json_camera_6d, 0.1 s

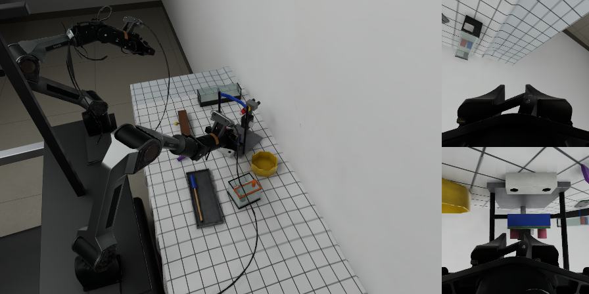R 48 -46 1077, 60 -22 77, -75 -48 45, 28. L -279 -376 1170, 52 3 85, -77 -41 49, 27. Camera 836, 0 -69 -72
{"right": {"position": [0.048, -0.046, 1.077], "rotation": [-0.274, 0.848, 0.453, -0.754, -0.482, 0.447], "gripper": 0.028}, "left": {"position": [-0.279, -0.376, 1.170], "rotation": [-0.364, 0.911, 0.196, -0.771, -0.413, 0.485], "gripper": 0.027}}

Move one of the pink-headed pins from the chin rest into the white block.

{"right": {"position": [0.050, -0.041, 1.082], "rotation": [-0.268, 0.854, 0.447, -0.756, -0.474, 0.452], "gripper": 0.028}, "left": {"position": [-0.279, -0.376, 1.170], "rotation": [-0.365, 0.910, 0.196, -0.770, -0.414, 0.486], "gripper": 0.028}}
